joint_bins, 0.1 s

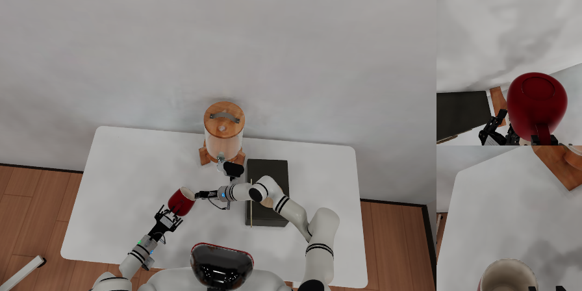R joints 52 104 -129 -68 78 45 37, 381 67 112, 16 64 -76, 10 -77 -63, 28. L joints 12 -85 150 88 -42 37 -153, 312 163 145, 83 -52 -23, 56 79 25, 15. Camera -12 -7 1361, 44 1 -90, 1 -100 0

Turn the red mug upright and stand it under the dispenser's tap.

129 131 128 134 129 126 124 120 128 128 128 128 128 128 128 0
